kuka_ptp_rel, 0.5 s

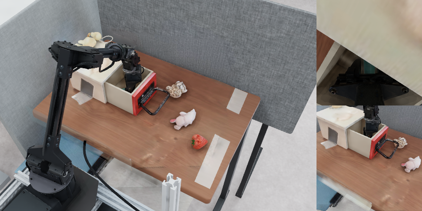R joints 9 35 1 1 53 60, 382 61 28, 0 0 -100, 79 61 0, 32. Camera -207 -427 835, 55 35 -76, 54 -84 0

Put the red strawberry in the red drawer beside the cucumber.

PTP_REL {A1 -1.56, A2 -9.54, A3 -4.25, A4 -0.13, A5 14.89, A6 -3.17}
GRIP(35.0)
